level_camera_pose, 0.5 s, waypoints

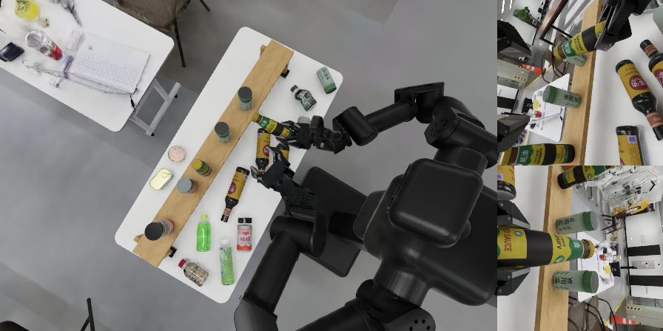R 126 913 262, -88 38 29, 35 8 93, 50. L 44 787 136, -47 61 64, -64 27 -72, 76. Camera 1124, 0 99 14, 100 0 0
R532728316412538529535508593050 L511697284453561564436527428076

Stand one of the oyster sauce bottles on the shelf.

R519721303402504519519511597026 L511697284453561564436527428074
